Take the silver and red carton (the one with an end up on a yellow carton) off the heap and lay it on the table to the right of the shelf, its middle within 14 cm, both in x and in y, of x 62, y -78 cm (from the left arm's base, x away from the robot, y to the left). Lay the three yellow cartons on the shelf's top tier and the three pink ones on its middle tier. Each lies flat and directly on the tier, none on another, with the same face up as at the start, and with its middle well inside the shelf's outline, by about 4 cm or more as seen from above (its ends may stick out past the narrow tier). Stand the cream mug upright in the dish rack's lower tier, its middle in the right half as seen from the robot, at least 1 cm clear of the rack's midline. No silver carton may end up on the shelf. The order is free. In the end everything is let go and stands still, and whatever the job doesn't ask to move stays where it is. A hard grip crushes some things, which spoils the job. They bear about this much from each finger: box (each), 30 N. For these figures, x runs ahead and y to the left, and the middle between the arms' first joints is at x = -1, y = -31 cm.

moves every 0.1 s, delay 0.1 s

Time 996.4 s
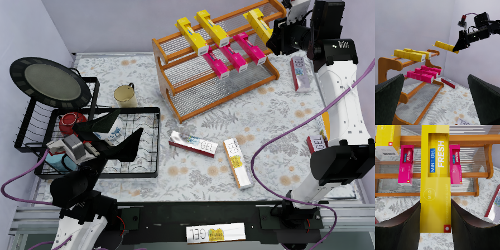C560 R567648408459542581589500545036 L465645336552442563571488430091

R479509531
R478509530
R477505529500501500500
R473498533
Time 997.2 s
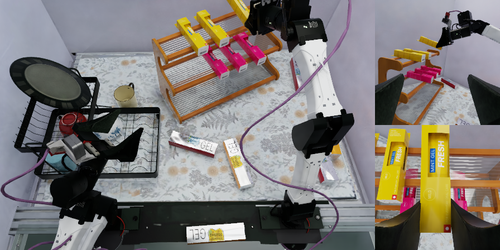C560 R552647428456536582588499547036 L465645336552442563571488430091

R482518522
R487515514
R492518506496500499500
R497520500494500499500
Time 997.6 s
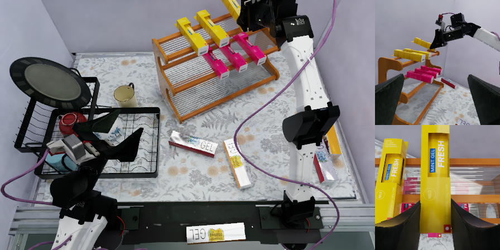C560 R547651436457536583589500546036 L465645336552442563571488430091

R498521500495500499500
R498523501494500498500
R497525501494500498500
R497520501495500498500
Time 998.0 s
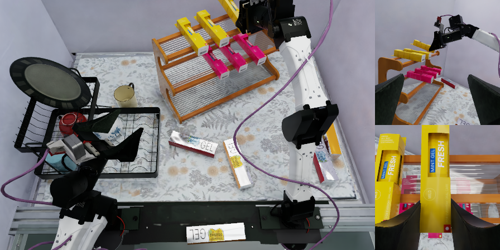C560 R547654436457538582589500546036 L465645336552442563571488430091

R496521501495500498500
R496524502495500498500
R496524502495500498500
R496523501495500498500
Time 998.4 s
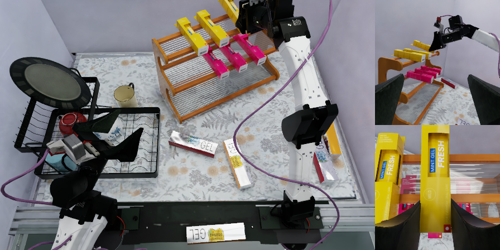C560 R547655436458539582589500546036 L465645336552442563571488430091

R497517501496500498500
R497514500497499499500
R497513500497499499500
R497514500497499499500
